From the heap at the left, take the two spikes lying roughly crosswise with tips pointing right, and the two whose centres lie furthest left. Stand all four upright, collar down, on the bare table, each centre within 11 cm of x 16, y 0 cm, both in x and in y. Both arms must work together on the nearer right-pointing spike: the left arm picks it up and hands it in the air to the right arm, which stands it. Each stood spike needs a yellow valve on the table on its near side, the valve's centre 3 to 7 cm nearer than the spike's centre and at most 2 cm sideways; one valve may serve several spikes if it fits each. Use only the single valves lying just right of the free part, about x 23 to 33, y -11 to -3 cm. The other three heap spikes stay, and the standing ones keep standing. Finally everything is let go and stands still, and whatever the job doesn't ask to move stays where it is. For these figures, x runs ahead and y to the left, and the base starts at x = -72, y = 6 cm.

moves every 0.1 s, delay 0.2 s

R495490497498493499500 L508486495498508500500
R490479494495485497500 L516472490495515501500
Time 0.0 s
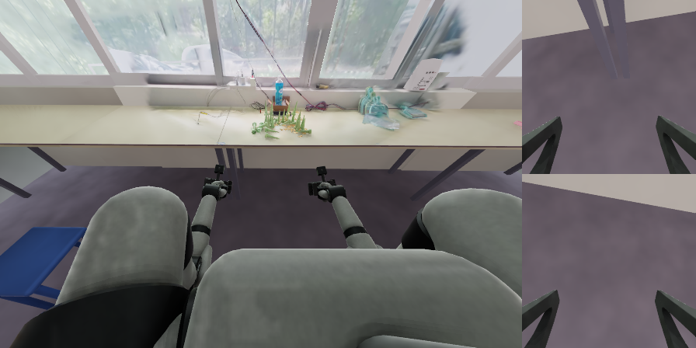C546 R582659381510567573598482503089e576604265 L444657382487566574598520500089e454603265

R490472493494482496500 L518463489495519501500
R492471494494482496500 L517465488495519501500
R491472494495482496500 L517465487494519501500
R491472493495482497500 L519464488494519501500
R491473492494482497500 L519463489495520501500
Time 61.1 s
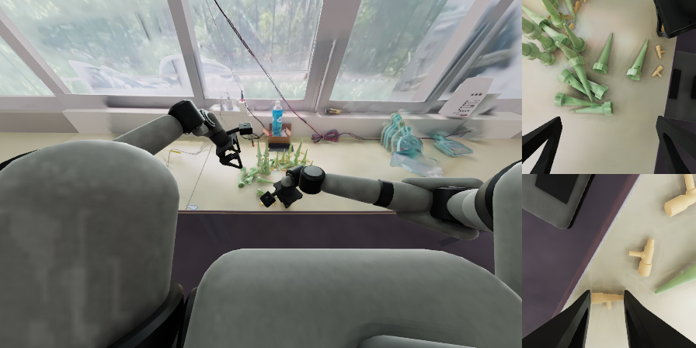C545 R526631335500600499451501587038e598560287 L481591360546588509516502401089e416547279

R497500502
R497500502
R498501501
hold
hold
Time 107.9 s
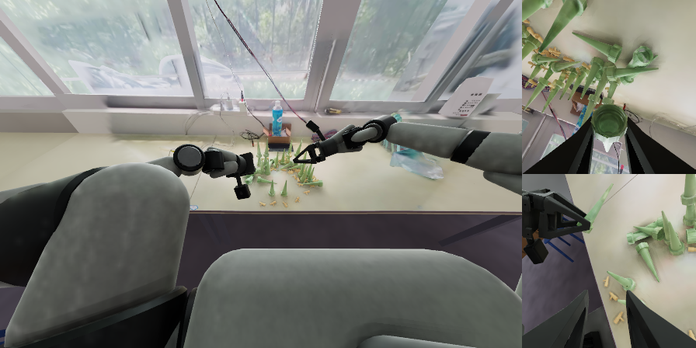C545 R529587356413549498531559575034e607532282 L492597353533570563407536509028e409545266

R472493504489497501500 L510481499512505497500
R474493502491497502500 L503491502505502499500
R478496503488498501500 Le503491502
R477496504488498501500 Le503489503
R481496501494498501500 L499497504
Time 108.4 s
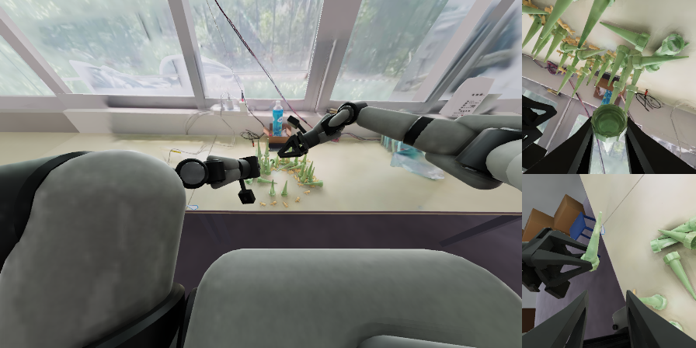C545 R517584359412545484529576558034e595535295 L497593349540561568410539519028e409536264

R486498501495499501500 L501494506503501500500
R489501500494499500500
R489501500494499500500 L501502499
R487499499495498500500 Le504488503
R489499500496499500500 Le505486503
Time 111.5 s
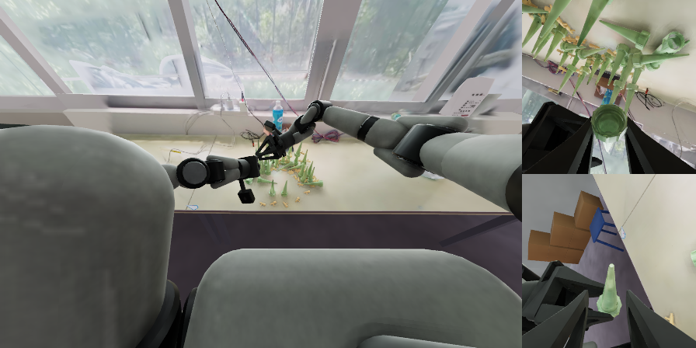C545 R497586357413540472526586543034e578539305 L497592350541560569410538520028e412529266

R495504497500500500495
R498504499500500500495
R499504499500500500492
R499504499500500500492
R499504499500500500492
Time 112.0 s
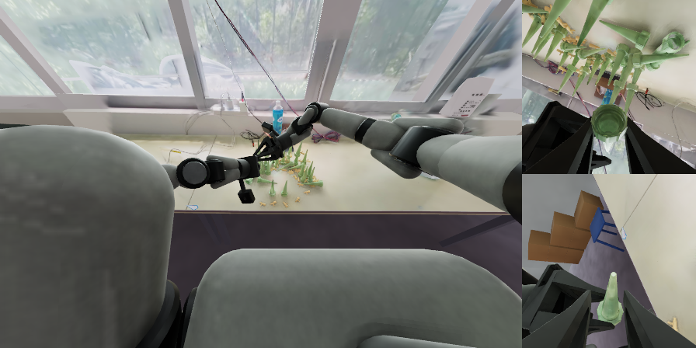C545 R495586357413540472526586543027e578540305 L497592350541560569410538520028e412529266

R500503499500500500492
R500502500500500500492
R500501500500500500493
R499501499500500500494
R499500499500500500495
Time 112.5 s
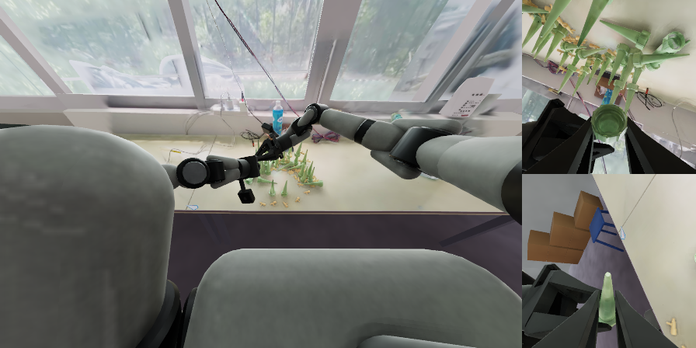C545 R495587357413540472526586544013e578540305 L497592350541559569410538521028e412529266

R499500499500500500495
R500500499499500501495
R500500499499500501506
hold
hold
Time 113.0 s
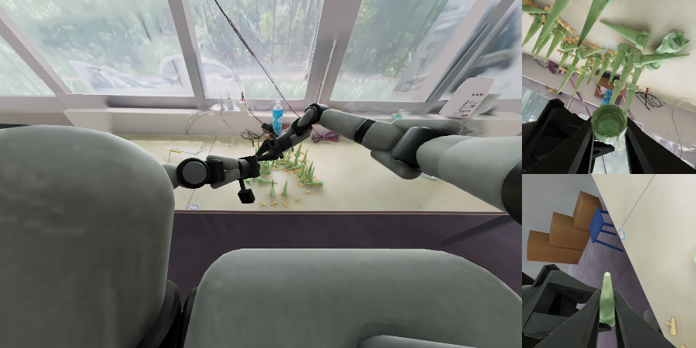C545 R495587357413540473526586543013e578540305 L497592350541560569410538520028e412529266

hold
L500500500500500500516
L500500500500500500516
L494491490500500500510
R501502501 L488483479
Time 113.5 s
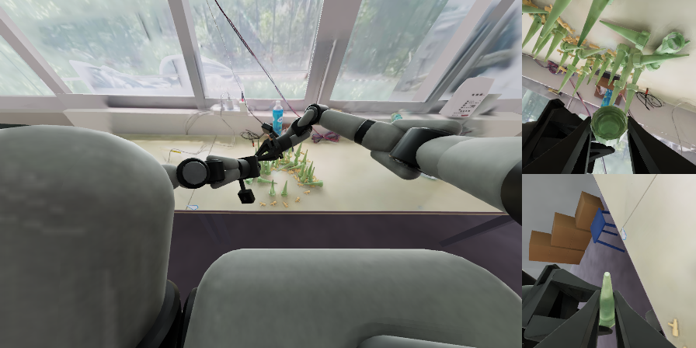C545 R495587356412539472525587543013e578541305 L497592350541560569410538520042e412527264

R501502501 L488481479e502466474
R511502490508502498500 L493486493497493500500e505477489
R520502479516503497500 L498483507496487501500
R522505485511503497500 L502485509498491501500
R530512493510506496500 L509496508496492500500
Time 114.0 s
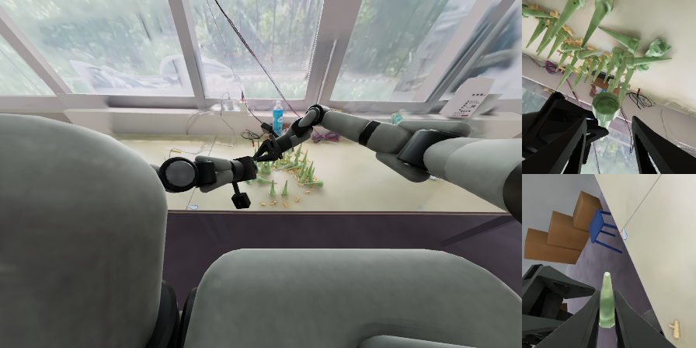C545 R495585350412542476524581553013e584540301 L491585345533563570408538509043e412519260

R531513489515506496500 L510501515494487500500
R522509488511503497500 L510499513496491500500e509500522
R528513495511504496500 L509503512496491500495e512498522
R532516495516505496500 L509502517495487501495
R524513493511503497500 L510501514497491500492
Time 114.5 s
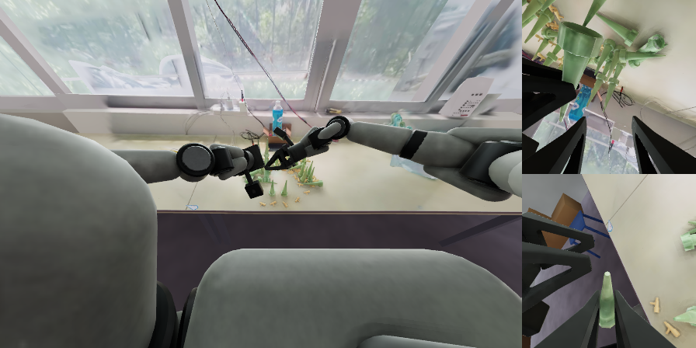C545 R507589346413549491532568566013e601537289 L494586349520570569408538489041e415521268

R528517497511505497500 L511505510496492499495
R531517498516505497500 L507510514493487500500
R525515495511503497500 L507509510495490500500e513505522
R528519499511504496500 L511510507495491500500e515505522
R529518502516505497500 L509512511494488500500
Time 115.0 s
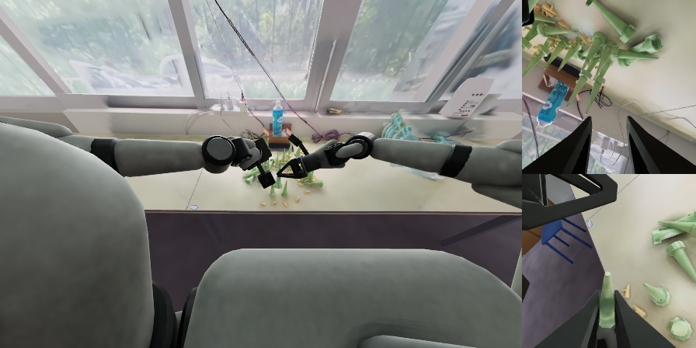C545 R519596341415552507538551577013e610534277 L498588357506576565413536467033e421525279

R523515500511504497500 L508507511496491500500
R525520502510504497500 L509512506495491500500
R527520507516504497500 L506517508493486500500
R522517504511504497500 L506514506494490500500
R521521506510504497500 L509513504494491499500
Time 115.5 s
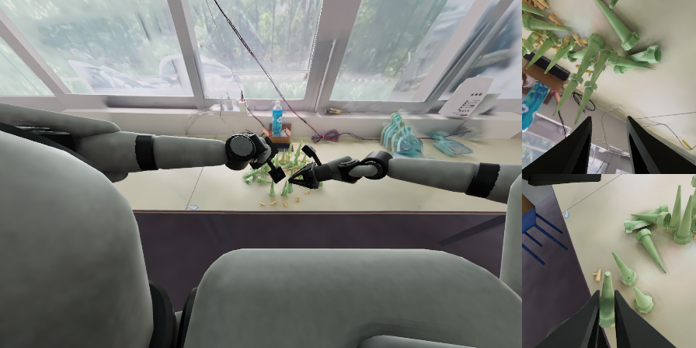C545 R530602344417550525543528586013e614534270 L499594362491581558422531445033e428529289

R522521517516504497500 L506517507493487500500
R518518514511504497500 L505515506495490500500
R510518516510504497500 L508515502495492499500
R504512524514503498500 L505515503494489500500
R504513523512503499500 L504515504494490500500
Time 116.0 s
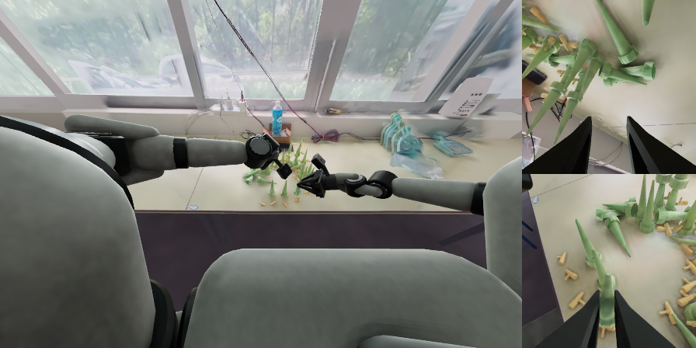C545 R538611348421548538548509587013e615539267 L502600365483586548433526431033e436535297

R502515510505502499500 L507515502494490499500e520504512
R500513504 L504516502494489500500e521501512
R500512503 L504513503495490501500
R501507503 L505506501498495500500
R501504503 L504507499498496500500
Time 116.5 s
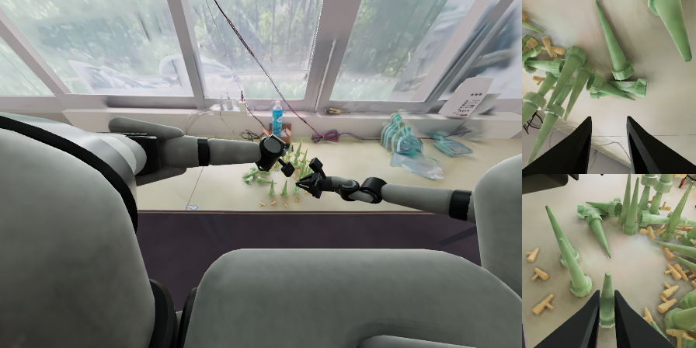C545 R539618353423546544550501587013e614545270 L503607367474590535449518416033e444538302

R501502504 L501509500497495500500e511497505
R501503504 L502510500496494500500e513496505
R501503504 L503506501498496500500
R501503504 L504504503499496500500
R502503503 L502507501498495500500
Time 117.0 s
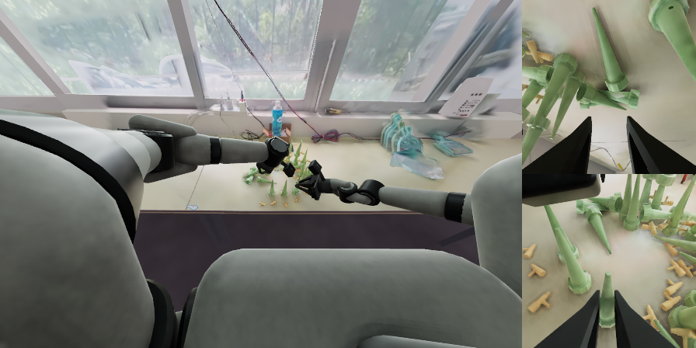C545 R539620353423545544550501587013e614547270 L503611367471591529456514411033e450538304

R502503502 L502505500498496500500e509496503
R502503502501501500520 L502504498e506494502
R502503502501501500520 L502499502
R502502502501501499513 L501498503
R501499503
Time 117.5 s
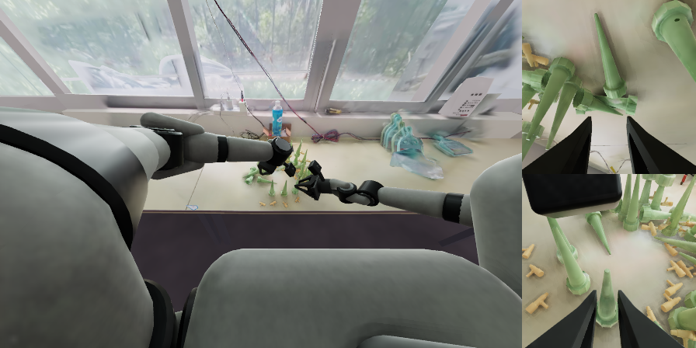C545 R539621353423545545550501586030e614547270 L503613367469592525460511409033e453538306

hold
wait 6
R510493495 L501510500497493499500
R519484489 L501520500493486500500
R525477485497499496512 L502524497491485500500
R524476483494497491512 L505523494492488499500
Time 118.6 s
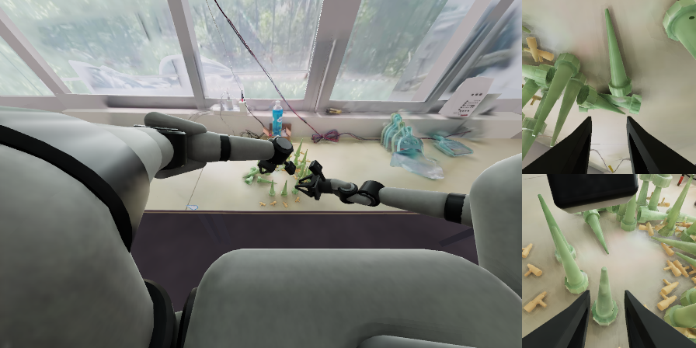C545 R542617352423544546551498586031e614543268 L502615369467592520470510405033e456539306

R519475485494497490508 L505518496493489499500e522503505
R519474486495498490500 L503511496495494500500e516495503
R520478483493498490500 L503502500
R519480484494498492500 L503498501
R513487490496498495500
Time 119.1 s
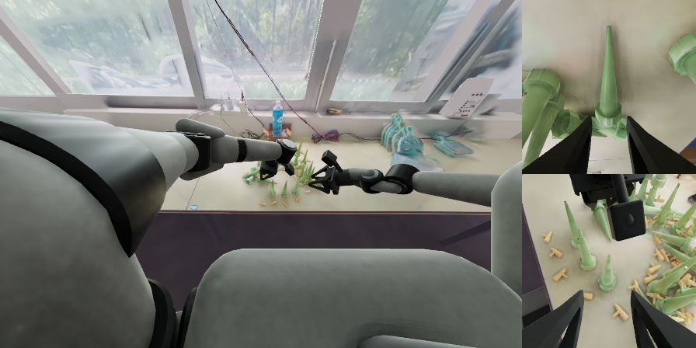C545 R552605345430561538547498588043e617527261 L504622368465594506484500401033e465541308

R512493491496499496500
R513495491496499496500 Le503493500
R513493492496499496500 Le504492500
R512495494496499496500 L500499502
R508497494497499497500 L501499502
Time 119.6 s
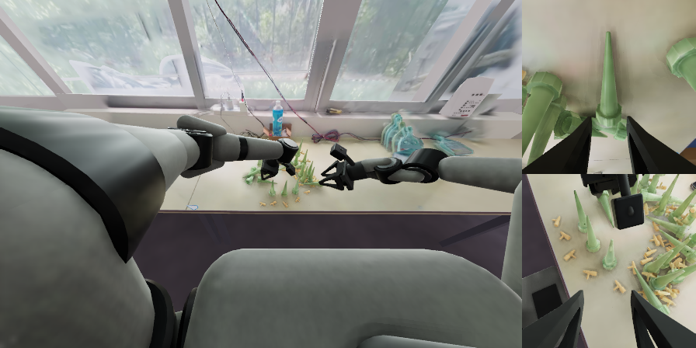C545 R558599342436569534545498589043e617518255 L504623367465594505484500401033e466540309

R506497495
R506497495498499498500
R507497495497499498500
R507496496498499498500
R506498496 Le503494500
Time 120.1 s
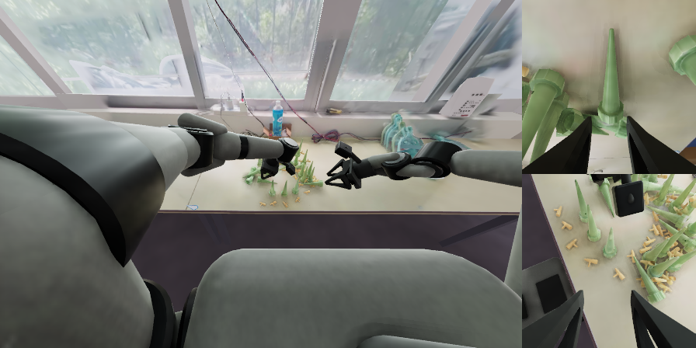C545 R562597340438572531544499590043e616516253 L504622368465594506484501401033e466539309

R503500496 Le503494500
R501501496
R500502497
R500502497
R500502497
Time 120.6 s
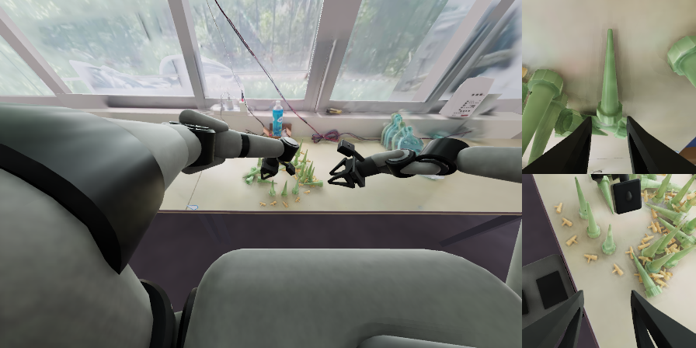C545 R563596340439573531544499590043e616515252 L504622367465594506484500401033e467538309

R500502497
R500502498
R501502498
R501501499
R500501499
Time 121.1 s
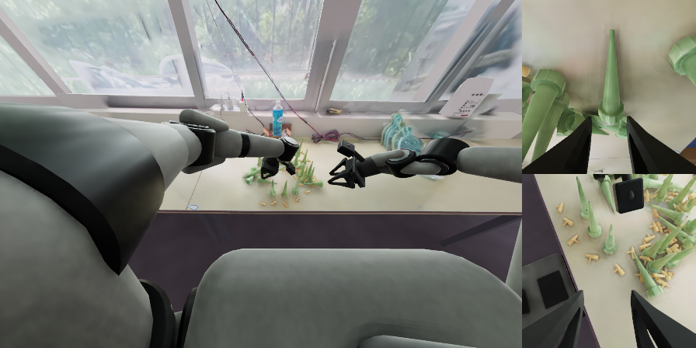C545 R563596340439573530543499590043e616514252 L504622368466594506484501401033e467538309

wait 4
L500510499
L500519498
L501523496
L501521497
L501513500
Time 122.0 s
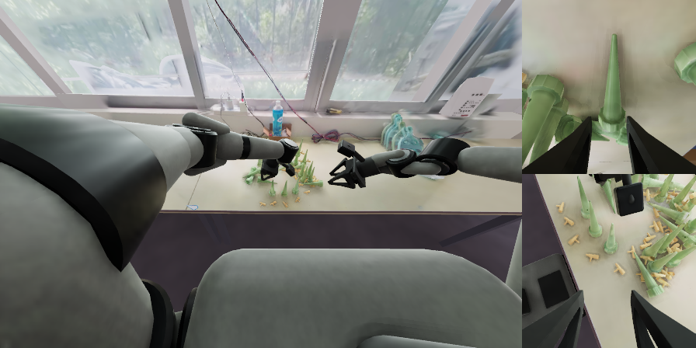C545 R563596340439573530543500590043e616514252 L504627367466594506484500401033e468540309

L501509500
L500505500501500500495
L500503500501500500495
L500502501501500500492
L499502501500500500492
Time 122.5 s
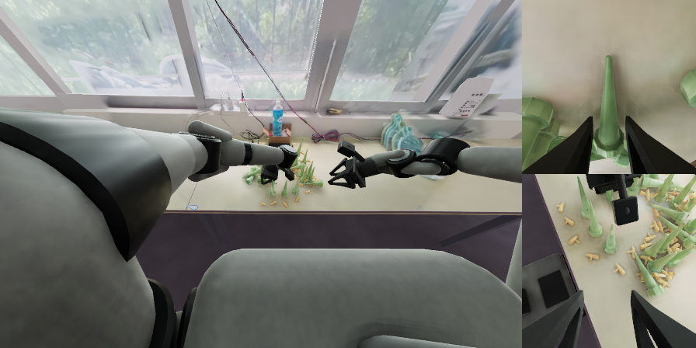C545 R563596340439573530543500590043e616514252 L504631367466594506484500401027e469543309

L500502500500500500492
L499502500500500500492
L500501500500500500492
L500501499500500500493
L500501499500500500495
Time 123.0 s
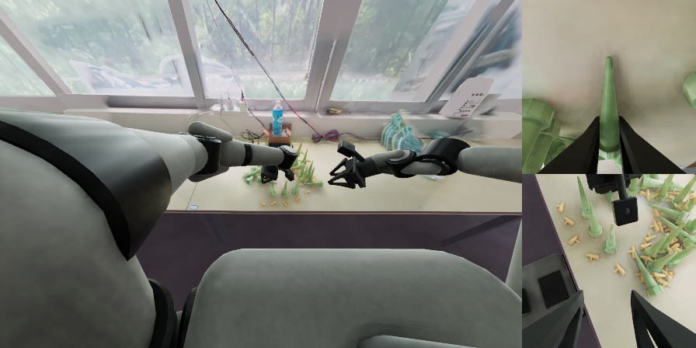C545 R563596340439573530543500590043e616514252 L504631367465594507484501401017e469543309

L500501500500500500495
L500494499500500500506
L499487498
L498473498
L494462499
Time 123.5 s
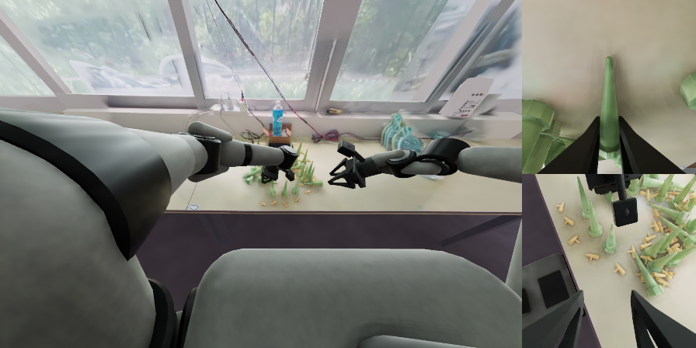C545 R563596340439573530543500590043e616514252 L505629367466594507482501402017e468542309

L495474501
L496490501
L498500498
L497501498
L498501498
